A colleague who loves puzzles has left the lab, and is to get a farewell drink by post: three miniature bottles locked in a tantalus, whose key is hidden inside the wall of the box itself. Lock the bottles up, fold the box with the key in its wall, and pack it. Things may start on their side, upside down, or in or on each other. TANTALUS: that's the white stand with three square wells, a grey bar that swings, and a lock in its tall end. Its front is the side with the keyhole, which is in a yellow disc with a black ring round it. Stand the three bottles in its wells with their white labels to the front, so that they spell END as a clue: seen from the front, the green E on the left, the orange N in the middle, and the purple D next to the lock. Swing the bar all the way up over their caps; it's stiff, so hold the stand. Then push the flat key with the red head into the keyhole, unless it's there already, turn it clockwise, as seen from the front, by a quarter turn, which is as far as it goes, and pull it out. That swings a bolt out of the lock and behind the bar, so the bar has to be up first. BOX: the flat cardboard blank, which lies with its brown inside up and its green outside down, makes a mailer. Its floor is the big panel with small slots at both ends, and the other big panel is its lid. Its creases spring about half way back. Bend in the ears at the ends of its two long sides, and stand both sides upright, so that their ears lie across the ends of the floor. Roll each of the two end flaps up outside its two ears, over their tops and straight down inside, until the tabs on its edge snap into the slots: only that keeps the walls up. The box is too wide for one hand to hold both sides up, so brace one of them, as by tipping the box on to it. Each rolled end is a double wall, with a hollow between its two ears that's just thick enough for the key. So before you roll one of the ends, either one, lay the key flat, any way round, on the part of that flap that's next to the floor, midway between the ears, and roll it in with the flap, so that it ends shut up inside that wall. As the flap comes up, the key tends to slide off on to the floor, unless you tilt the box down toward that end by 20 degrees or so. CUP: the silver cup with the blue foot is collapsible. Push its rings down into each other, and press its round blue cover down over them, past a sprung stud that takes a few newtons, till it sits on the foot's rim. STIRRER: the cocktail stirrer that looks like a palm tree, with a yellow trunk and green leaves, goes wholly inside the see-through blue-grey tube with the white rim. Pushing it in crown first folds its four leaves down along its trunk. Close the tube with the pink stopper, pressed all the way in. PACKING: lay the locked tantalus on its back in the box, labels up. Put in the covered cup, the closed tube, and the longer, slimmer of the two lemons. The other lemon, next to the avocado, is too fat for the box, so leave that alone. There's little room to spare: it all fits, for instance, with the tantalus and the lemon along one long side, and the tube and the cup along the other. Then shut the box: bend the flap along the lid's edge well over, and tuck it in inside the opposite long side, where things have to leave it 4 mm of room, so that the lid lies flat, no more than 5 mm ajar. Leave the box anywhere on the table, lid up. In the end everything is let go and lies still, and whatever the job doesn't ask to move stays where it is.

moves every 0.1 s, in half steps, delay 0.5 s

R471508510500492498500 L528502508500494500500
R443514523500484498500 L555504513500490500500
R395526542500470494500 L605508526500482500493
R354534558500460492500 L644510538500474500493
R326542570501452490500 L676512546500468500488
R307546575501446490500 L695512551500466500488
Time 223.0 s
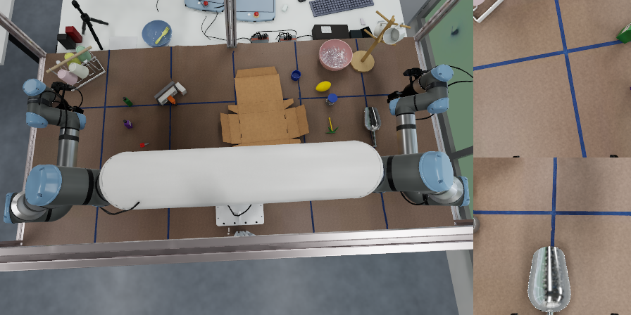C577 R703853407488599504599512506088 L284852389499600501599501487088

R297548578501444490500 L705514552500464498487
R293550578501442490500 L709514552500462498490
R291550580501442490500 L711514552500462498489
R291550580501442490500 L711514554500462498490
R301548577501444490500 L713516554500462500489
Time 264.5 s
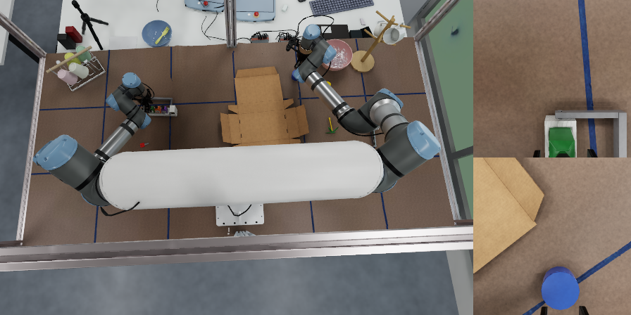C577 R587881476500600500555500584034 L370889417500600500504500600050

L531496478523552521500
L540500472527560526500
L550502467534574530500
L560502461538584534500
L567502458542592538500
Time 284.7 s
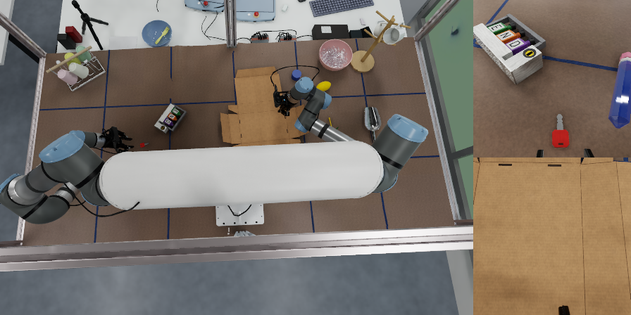C577 R557890410474596497489500599000 L348891363557581516527500404044

hold
hold
hold
L520522505
L539546512
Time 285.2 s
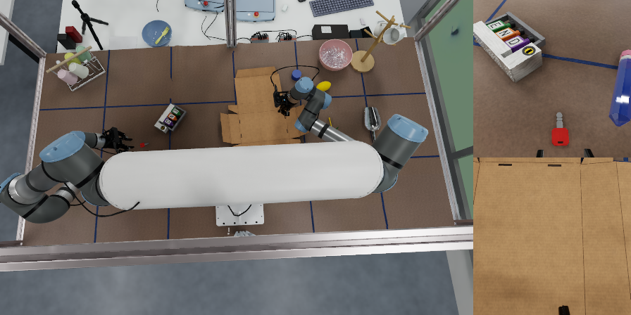C577 R557890410474596497489500599000 L348892363557581516527500404044

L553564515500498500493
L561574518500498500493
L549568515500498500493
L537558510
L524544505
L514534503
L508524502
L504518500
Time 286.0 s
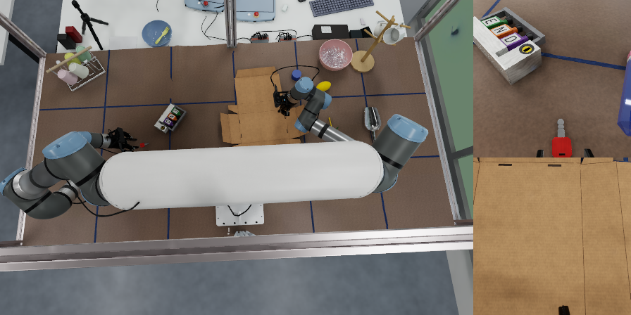C577 R557890410474596497489500599000 L353899365557581516527500404042

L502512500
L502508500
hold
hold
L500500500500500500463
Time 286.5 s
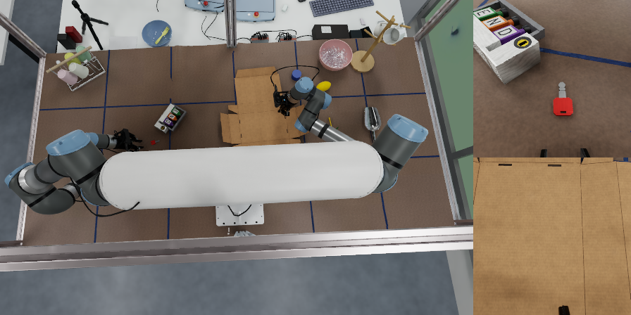C577 R557890410474596497489500599000 L357905366557581516528500404037

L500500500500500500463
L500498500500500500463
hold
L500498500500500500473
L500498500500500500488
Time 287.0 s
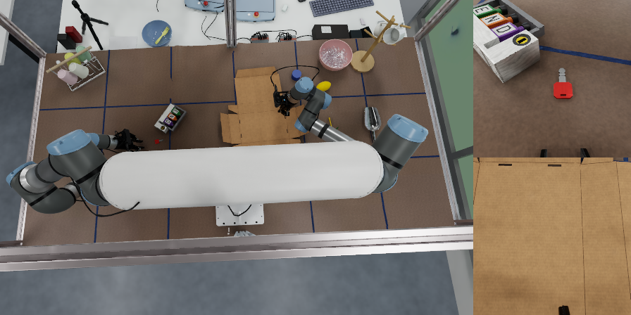C577 R557890410474596497489500599000 L357907366557581516528500404037

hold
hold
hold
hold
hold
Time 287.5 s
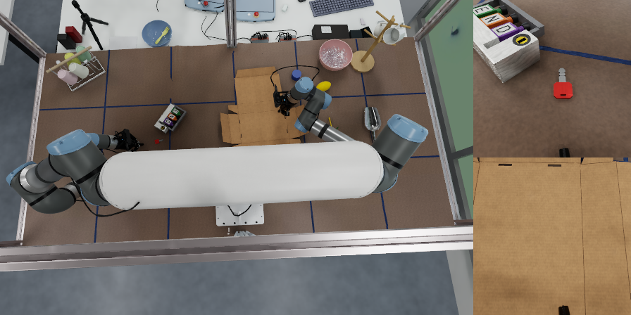C577 R557890410474596497489500599000 L357907366557581516528500404000

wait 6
L516488505500500500526
L531476510500500500526
L555474515500500500533
L571474518500500500533
L587484521500500500526
L599492522500498500511
L593500521500498500508
L589504521500500498505
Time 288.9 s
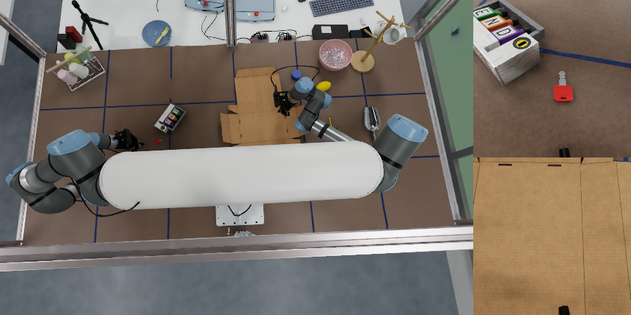C577 R557890410474596497489500599000 L359905366557581516528500404005

L569512516
L555518513
L537518510
L526518507
L516516505
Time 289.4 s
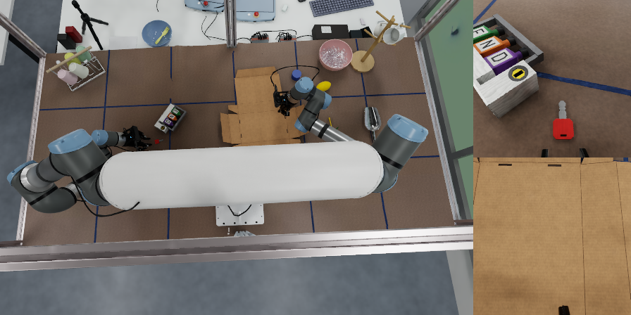C577 R557890410474596497489500599000 L370903369556581516528500404036

L510512503
L506510502
L506508500
L504506500
L504504500
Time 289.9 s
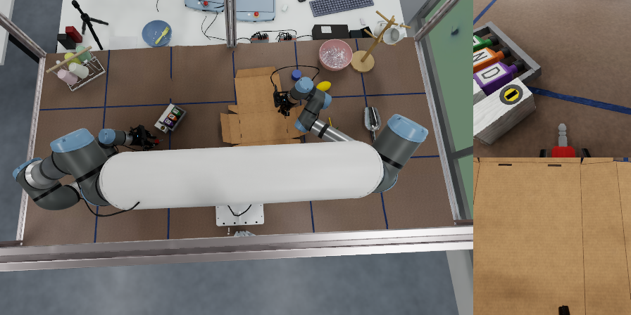C577 R557890410474596497489500599000 L378905371557581516528500404038

L504502500
L504502500
L504502500
hold
hold
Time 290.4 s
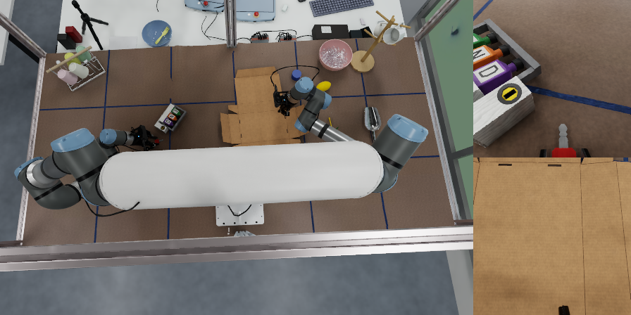C577 R557890410474596497489500599000 L378907371557581516528500404038

hold
hold
L502504500
L502504500
L502504500
L502504500
L502504500
L500504500
L500504500
L500504500
L500504500
L500504500
L500504500
L500504500
L500504500
L500504500
L500504500
L500504500
hold
L500502500
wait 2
L500502500500498502462
L500502500500498502462
L500502500500498502462
hold
L498504498498500502472
L496504498498500502475
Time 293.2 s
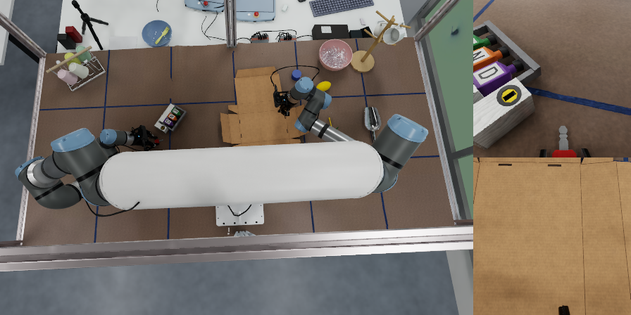C577 R557890410474596497489500599000 L379907371557580516528500404038

L496504498498500502475
L496504498498500500475
L496504498
L498504498
L498504500
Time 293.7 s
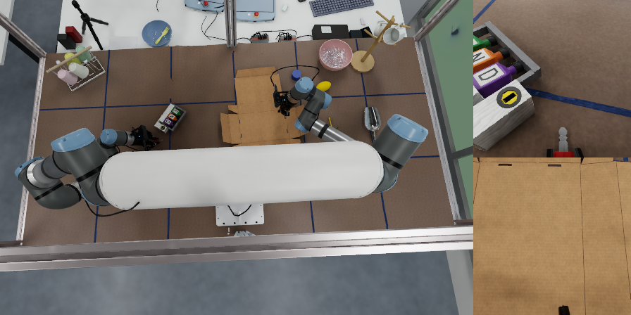C577 R557890410474596497489500599000 L379907371557580517528500404025

L498504500
L498504500
L498504500
L498504498
L498504498
L498504498
L498504500
L498504498
L498504498
L498504498
L498504498
L498504498
L498504500
L498504500
L498486500
L498468498
L498446500
L500426504
L507396512
L511372519
L515378525498494506490
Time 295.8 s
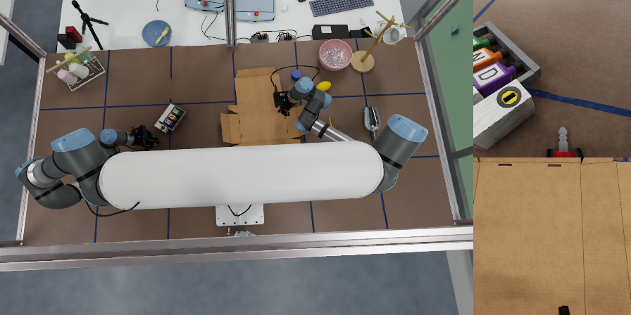C577 R557890410474596497489500599000 L379907371557580516528499404025

L516390529493486512490
L514420529485470523490
L514442527476456533490
L513464525470444540490
L511476525465436544490
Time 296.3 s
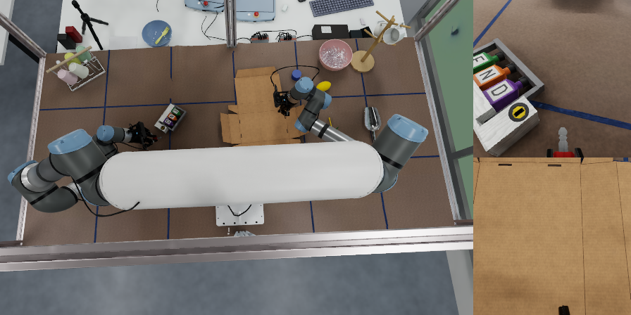C577 R557890410474596497489500599000 L379895372557581516528499404025

L511486525463432548490
L511492523463432548490
L513494525463432550490
L515494525463432550490
L515496523459442552490
